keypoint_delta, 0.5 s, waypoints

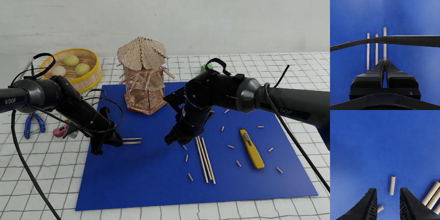R 52 481 318, -11 99 12, 79 1 62, 19. L -136 495 316, 45 89 1, 5 -1 -100, 2. Camera 535, 0 75 66, 100 0 0

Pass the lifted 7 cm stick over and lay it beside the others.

R497509506505502496518501494 L497516499501499505501499496
